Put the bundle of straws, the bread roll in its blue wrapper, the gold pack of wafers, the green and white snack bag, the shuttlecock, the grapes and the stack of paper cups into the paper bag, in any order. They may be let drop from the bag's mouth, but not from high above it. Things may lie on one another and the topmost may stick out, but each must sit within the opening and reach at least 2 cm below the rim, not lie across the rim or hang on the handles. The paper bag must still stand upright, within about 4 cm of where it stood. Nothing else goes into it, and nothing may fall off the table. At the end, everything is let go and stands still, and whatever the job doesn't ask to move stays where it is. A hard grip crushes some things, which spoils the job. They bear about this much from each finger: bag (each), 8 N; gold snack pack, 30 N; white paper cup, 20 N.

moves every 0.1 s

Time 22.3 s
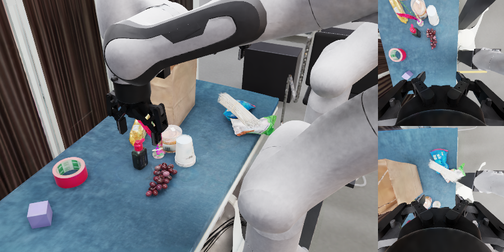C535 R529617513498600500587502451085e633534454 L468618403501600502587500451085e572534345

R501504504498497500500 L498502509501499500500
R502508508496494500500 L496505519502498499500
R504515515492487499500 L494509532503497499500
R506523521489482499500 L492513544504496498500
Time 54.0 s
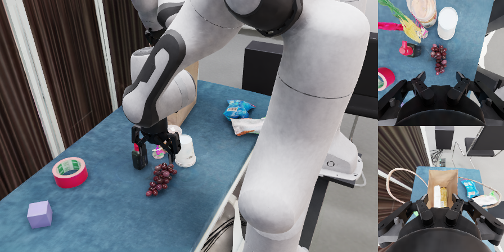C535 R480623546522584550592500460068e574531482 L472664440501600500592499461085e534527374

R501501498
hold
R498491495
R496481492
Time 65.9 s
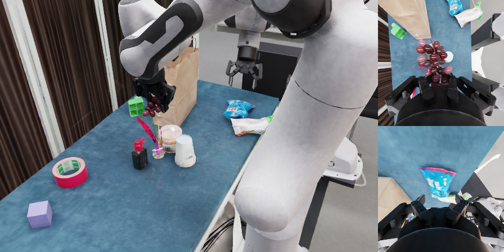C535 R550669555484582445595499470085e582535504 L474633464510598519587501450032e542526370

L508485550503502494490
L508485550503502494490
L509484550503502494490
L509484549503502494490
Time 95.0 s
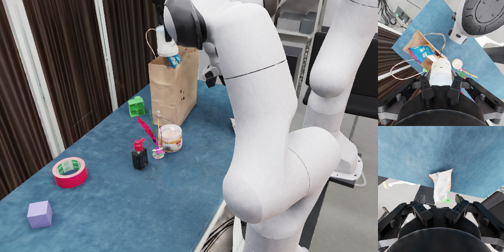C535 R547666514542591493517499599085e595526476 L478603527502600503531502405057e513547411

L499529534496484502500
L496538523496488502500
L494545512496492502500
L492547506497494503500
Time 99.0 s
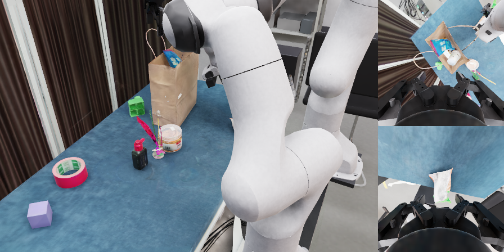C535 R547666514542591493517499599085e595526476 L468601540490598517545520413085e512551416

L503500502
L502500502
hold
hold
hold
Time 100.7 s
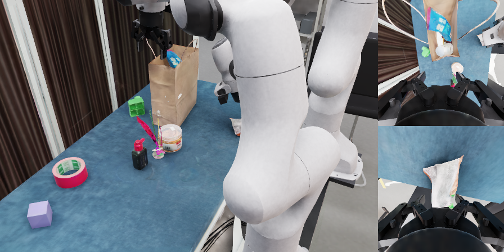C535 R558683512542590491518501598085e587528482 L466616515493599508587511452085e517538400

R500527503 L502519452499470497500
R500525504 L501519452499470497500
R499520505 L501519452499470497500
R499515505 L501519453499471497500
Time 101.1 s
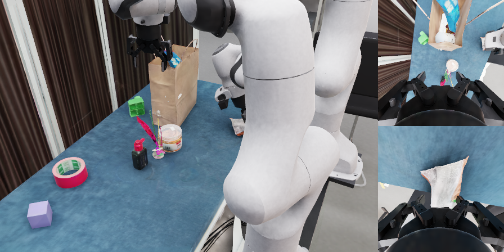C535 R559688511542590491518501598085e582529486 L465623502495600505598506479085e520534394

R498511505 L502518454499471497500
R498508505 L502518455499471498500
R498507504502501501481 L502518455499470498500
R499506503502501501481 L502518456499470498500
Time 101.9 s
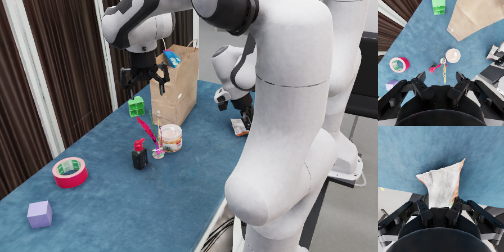C535 R558690513542591492519500598066e580530487 L464634479501600500596499528085e524530385

R500491500 L503502489500490500500
R500480500 L503499496500494501500
R498465501501500502500 L502497500500496501500
R496451502501500504500 L501496501
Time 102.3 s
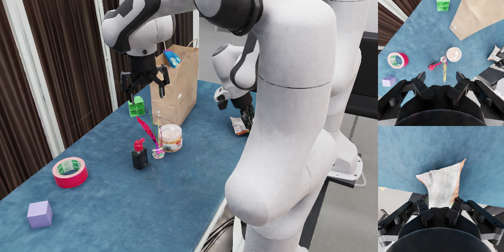C535 R558688514542591493519499598066e582529486 L464635476501600499594499534085e525529383

R495447501501500505500 L501497502
R494441499501501507500 L501497502
R495440496500501509500 L501497501
R496443493500501509500 L501498501
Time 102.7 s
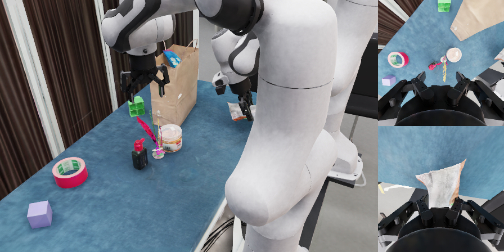C535 R555676517538592496521496598066e593526479 L464635476501600500593499536085e526529383

R496442493500500511500 L501499501
R495443492500500512500
R495446491499500512500
R494448490499500512500
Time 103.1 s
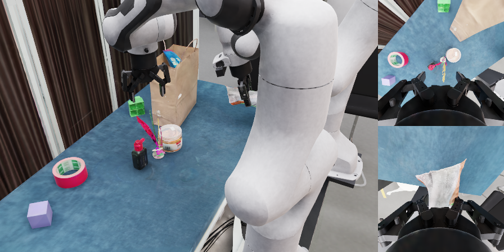C535 R552660520529596499523494597066e610526468 L465634477501600500593499536085e526529383

R494452489499500512500
R495457489499499511500 L498500499
R496463488498499510500
R498472487498499507500
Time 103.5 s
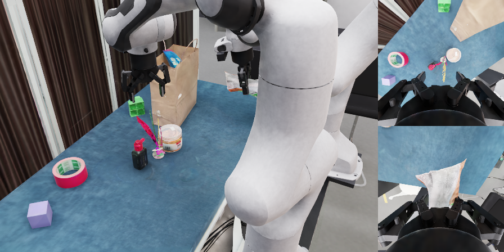C535 R549651521521598501525494597066e621528461 L465634477501600500593499536085e526529383

R498477486497499506500
R499481486497498505500
R499482486497498505500
R499483487496498504500
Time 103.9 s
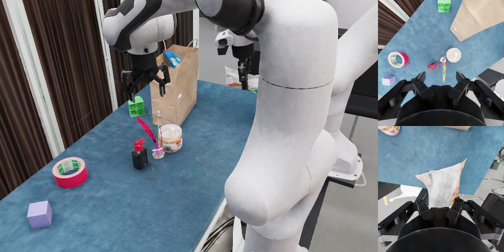C535 R548646522516599503526493596066e626530458 L464634477501600500593499536085e526529383

R499483487496498504500
R498483487496498504500
R498482487497498504500
R498484487496498504500
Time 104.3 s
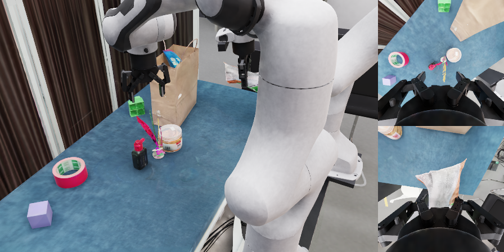C535 R548643522514599503526493596066e628531457 L464634477500600500593500536085e526529383

R499487486496498503500
R500489486496498502500
R501491486496498502500
R501492486496497502500
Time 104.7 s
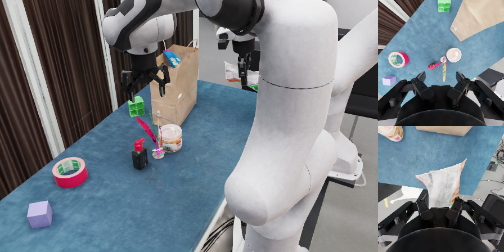C535 R547642522513599504527493596066e629531457 L464634477500600500593500536085e526529383

R501492486496497502500
R501493488497498502500
R501495492
R501498496
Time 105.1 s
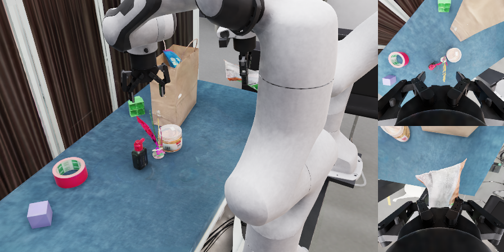C535 R547640519512599501525496597066e632533455 L464634477500600500593500536085e526529383

R501501498
R501503499
R501504500
R500503500
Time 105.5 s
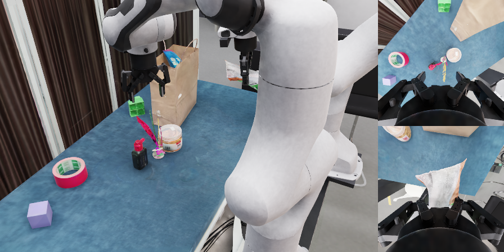C535 R548640519511599500524497597066e633533455 L464634477500600500593500536085e526529383

R499502501
R499501502
R498501502
R498501502
R498501502
R498501502
R493491505501500502500
R488482508502501505500
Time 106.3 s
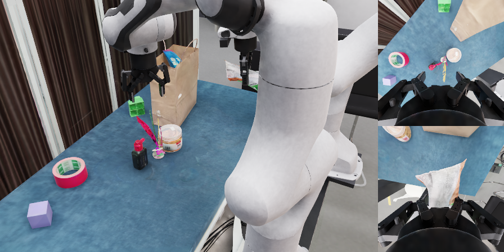C535 R547640519511599501524497597066e633533455 L464634477500600500593500536085e526529383

R478464513503502510500
R470448517504503514500
R464435520505503518500
R462429520505503519500
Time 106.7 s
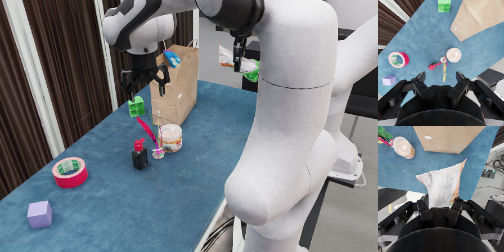C535 R539627524498600505528496596066e635534454 L464634477500600500593500536085e526529383

R462427520505502520500
R462428519505502520500
R462429520505502519500
R462429520505503519500
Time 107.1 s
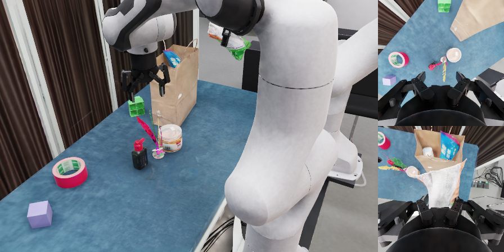C535 R527606531478597511531496595066e638536454 L464634477500600500593500536085e526529383

R460431521505503519500
R458432522505503520500
R456441523505503519500
R455450524504504517500
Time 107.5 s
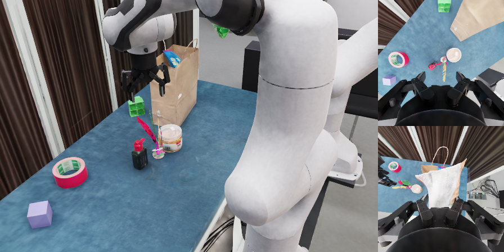C535 R517589537461590518533496594066e639536456 L464634477500600500593500536085e526529383

R455463524504504515500
R454472524503503513500
R453481525503503512500
R453486525502503512500
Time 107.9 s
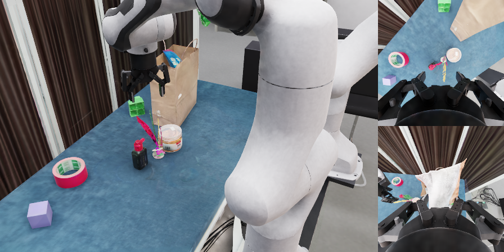C535 R504579545447581524537497593066e633533461 L464634477501600500593500536085e526529383

R452491526502503512500
R451494526502503512500
R452498526503502511500
R452501527503502511500
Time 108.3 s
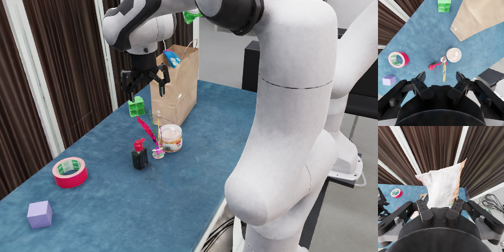C535 R491579552438573527540500592066e625529468 L464634477501600500593500536085e526529383

R461514522503501509500
R470526517503500506500
R482536511502499503500
R490542506
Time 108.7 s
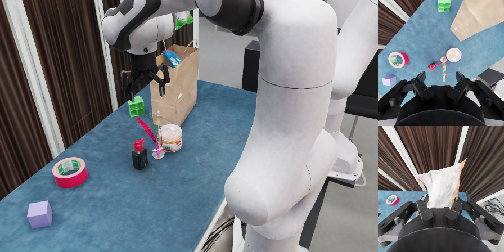C535 R483587557434569529541501591066e616527475 L464634477501600500593500536085e526529383

R496545502
R499545500
R499545499
R499545498
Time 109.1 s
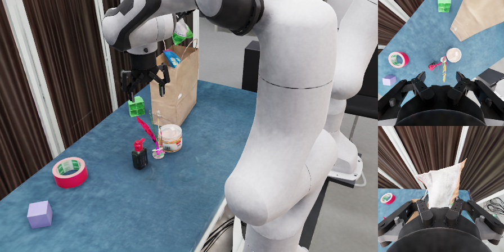C535 R483602557434569529541501591066e611526480 L464634477501600500593500536085e526529383

R499546498
R498546499
R498541499
R498535499
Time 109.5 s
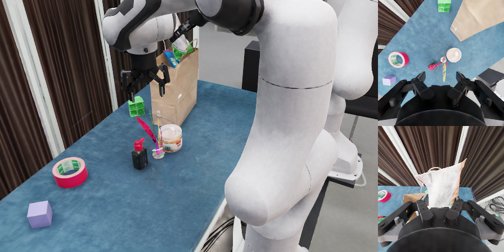C535 R483616557434569529541501591066e607527487 L464634477501600500593500536085e526529383

R498520499502499501519
R497508499501499501519
R498500499501499501516
R498497500501500501508
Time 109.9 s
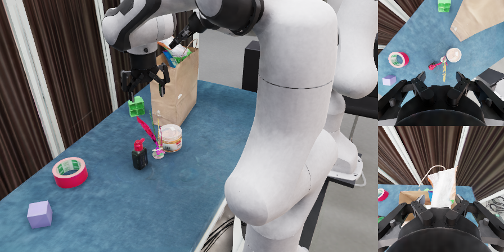C535 R483620557434569530541500591085e605528490 L464634477501600500593500536085e526529383

R498497500
R498497499
R498498499
R499499499
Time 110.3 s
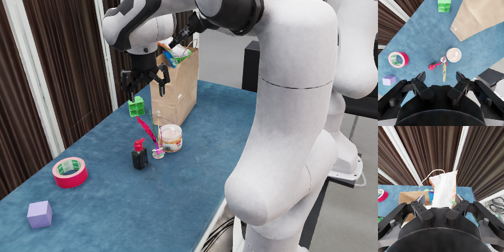C535 R483620557433568530541500591085e605528490 L464634477501600500593500536085e526529383

hold
hold
hold
R506490497
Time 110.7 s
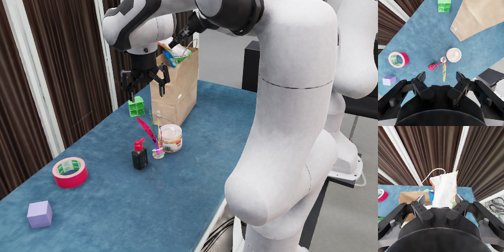C535 R482619557433568530541500591085e605528490 L464634477501600500593500536085e526529383

R512482495
R519472492498499498500
R519478491497500497500
R523472490496500496500
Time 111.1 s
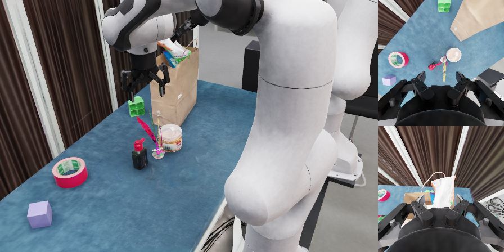C535 R485612556433568530541499591085e609527483 L464634477501600500593500536085e526529383

R522468489494500490500
R522464487492500483500
R520468489490501478500
R518474494490503476500
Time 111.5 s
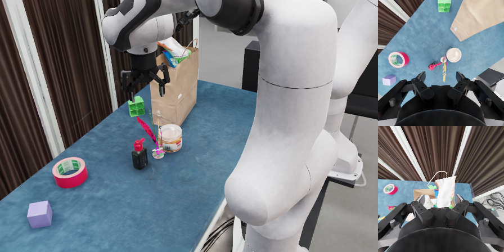C535 R489602551442578523538501592085e614526473 L464634477501600500593500536085e526529383

R516487498491503475500
R514499500492504474500
R511506503493504477500
R508510506495504480500
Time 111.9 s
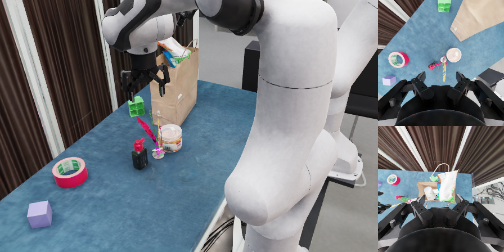C535 R492598548458590514538503593085e613526470 L464634477501600500593500536085e526529383

R506510509497504485500
R506509511499504489500
R506508511501504492500
R508506509501504493500
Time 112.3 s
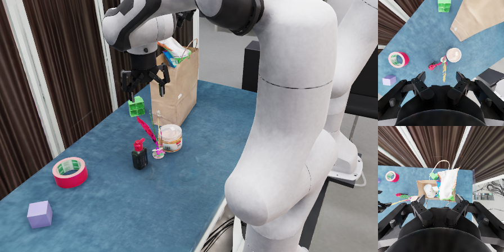C535 R491600549464592512538503593085e609526472 L464634477501600500593500536085e526529383

R508505508501504494500
R509504507501504494500
R506504507501504496500
R504503505501502497500
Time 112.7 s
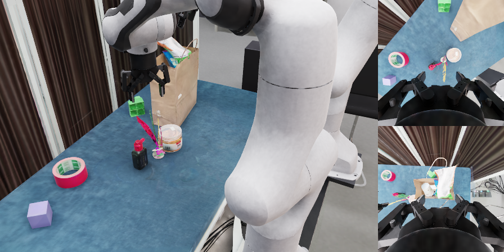C535 R493600550468594514541500591085e608526472 L464634477501600500593500536085e526529383

R501502502
hold
hold
hold
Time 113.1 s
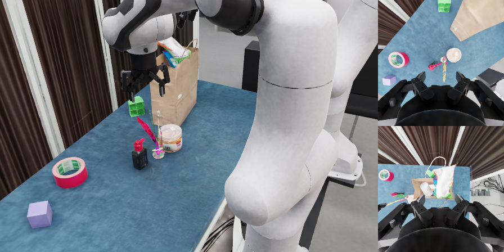C535 R493601551469594514541500591085e608526472 L464634477501600500593500536085e526529383

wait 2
R500500501499503500500
R498500502499506499500
R496501504498512497500
R492501506497516496500
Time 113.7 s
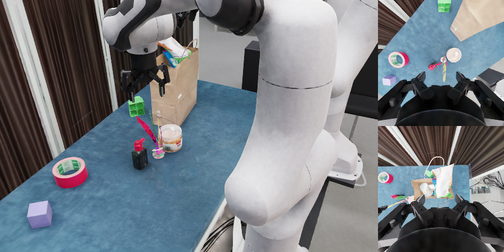C535 R493601551471594515546500589085e607526472 L464634477501600500593500536085e526529383

R489502507497520495500
R487503509496523494500
R486503510496524493500
R485503511496525493500
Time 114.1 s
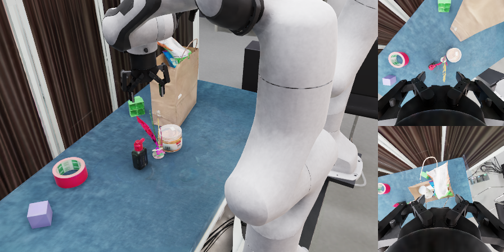C535 R491601552481597517566500575085e600526474 L464634477501600500593500536085e526529383

R485502512496525493500
R485502512496525494500
R485502512496525494500
R485502512496525494500
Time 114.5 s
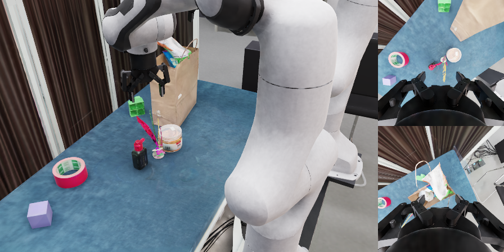C535 R488602555492598516583498556085e592526478 L464634477501600500593500536085e526529383

R484502511496525493500
R484501511496525493500
R483501511496525493500
R482501511496525494500
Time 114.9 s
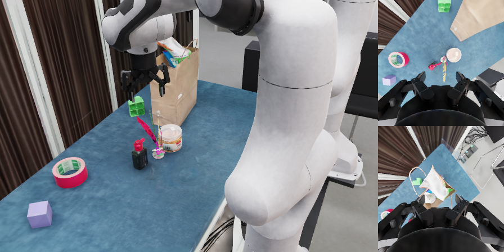C535 R485602557503599513594493532085e584528483 L464634477501600500593500536085e526529383

R482501511496525494500
R482501511496525493500
R482502510496524493500
R481502510496524494500
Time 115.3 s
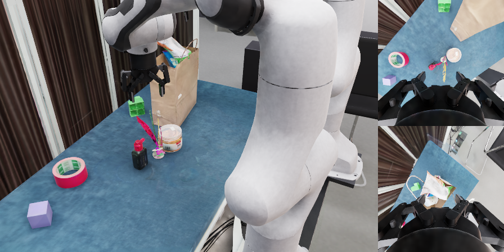C535 R483603560513599508599487508085e575532489 L464634477501600500593500536085e526529383

R480502510496524494500
R480501509495525494500
R483500506496518497500
R483500506495516498500
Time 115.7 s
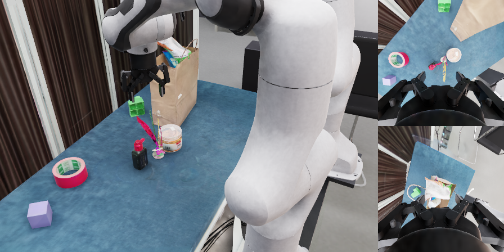C535 R480603562521598502597480485085e566538495 L464634477501600500593500536085e526529383

R483500504495515498500
R484499503495515498500
R483500503495516498500
R482501503495517498500
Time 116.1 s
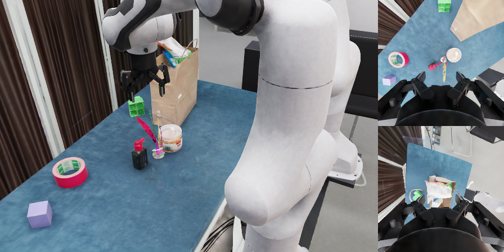C535 R478603564525597496592475471085e560542499 L464634477501600500593500536085e526529383

R484501502495514499500
R485501502496510500500
R487500501497506501500
R489499499497503502500
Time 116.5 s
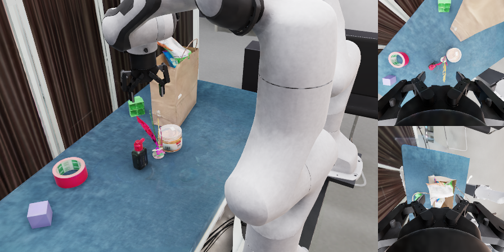C535 R477604565527596492588472461085e556547502 L464634477501600500593500536085e526529383

R490498497497501503500
R492498496497500503500
R493498495497500503500
R493498495497500502500
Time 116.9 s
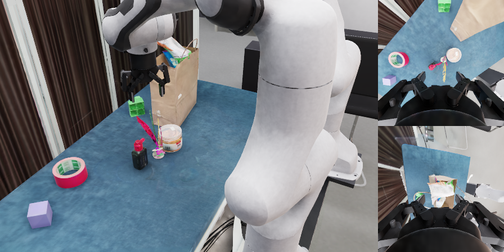C535 R475604565525596491588473461085e555548503 L464634477501600500593500536085e526529383

R495499496
R496500498
R497501499
hold
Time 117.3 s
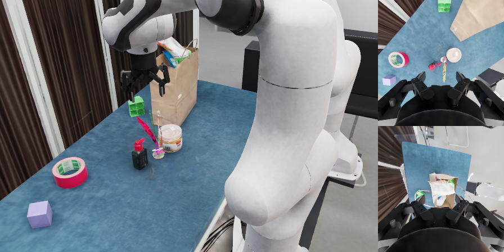C535 R474604565524596489588473460085e554549503 L464634477501600500593500536085e526529383

hold
hold
hold
R502499501
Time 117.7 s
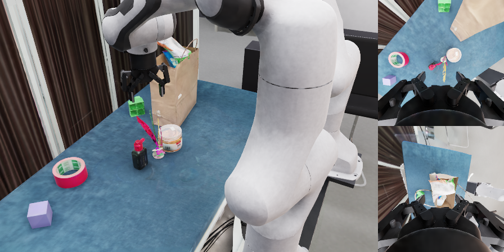C535 R474604564524596489588473461085e554549503 L464634477501600500593500536085e526529383

R502499501
hold
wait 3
R501510499
R502521499
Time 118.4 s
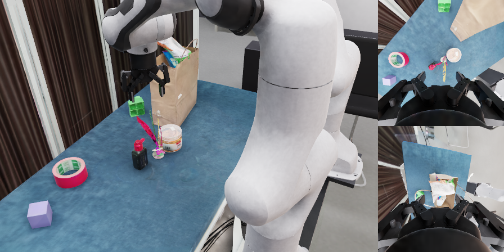C535 R474604564525596489588473461085e554549503 L464634477501600500593500536085e526529383

R504534498
R504543498
R509539496
R514529493
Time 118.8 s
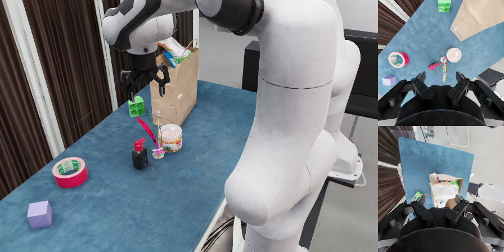C535 R475615565526596488588472462085e554549503 L464634477501600500593500536085e526529383

R519514490
R523502489
R524492488502500503500
R525488488502500503500
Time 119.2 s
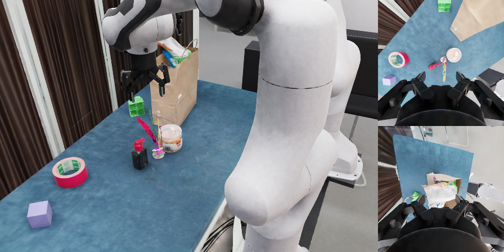C535 R479617563526596488588471461085e558545501 L464634477501600500593500536085e526529383

R524487489502499502500
R524489489
R523490490
R523492490
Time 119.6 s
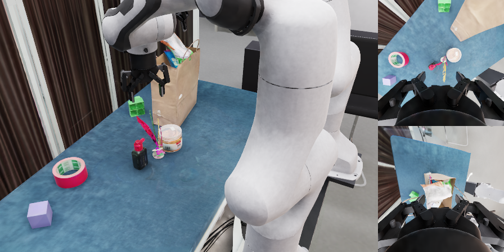C535 R484612560525596487588472461085e563540497 L464634477501600500593500536085e526529383

R523491491
R523490491
R523489491
R524489491
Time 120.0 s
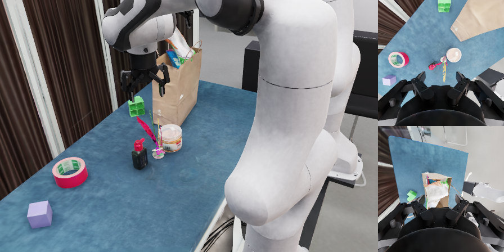C535 R488608558524596487588473461085e567537495 L464634477501600500593500536085e526529383

R525490491
R526491491
R526493491
R525496491
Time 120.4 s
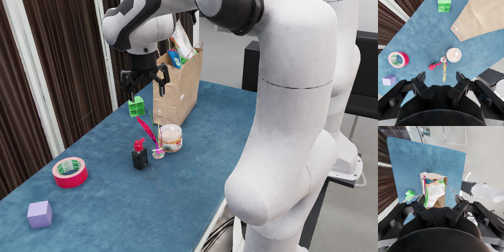C535 R492605556523596487588474461085e572534492 L464634477501600500593500536085e526529383

R524498492
R520501494
R518502495
R517502496503499499500
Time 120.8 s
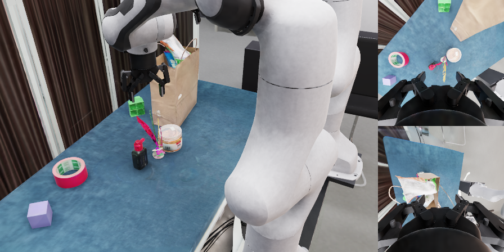C535 R496604554524596487588473461085e575532491 L464634477501600500593500536085e526529383

R516502496503499500500
R517501496503499500500
R514501497503499500500
R511502499503499500500
